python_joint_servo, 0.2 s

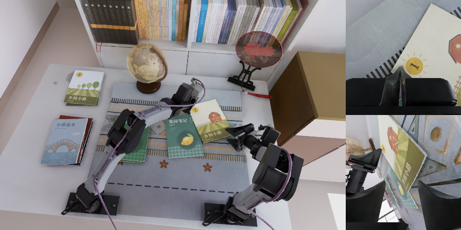R joints -26 98 34 16 -45 49, 345 -290 52, 73 44 -52, -43 -30 -85, 61. L joints -37 143 111 -7 0 0, 506 -105 27, 61 -47 -63, -60 -80 1, 0. Camera -100 -35 966, 50 2 -87, 7 -100 2
right.servo_j([-0.453, 1.713, 0.592, 0.272, -0.794, 0.856])
right.gripper.move(0.061)
left.servo_j([-0.649, 2.490, 1.929, -0.126, 0.001, -0.003])
left.gripper.move(0.000)

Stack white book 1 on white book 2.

right.servo_j([-0.435, 1.772, 0.589, 0.317, -0.784, 0.893])
right.gripper.move(0.060)
left.servo_j([-0.647, 2.522, 1.906, -0.099, 0.001, 0.000])
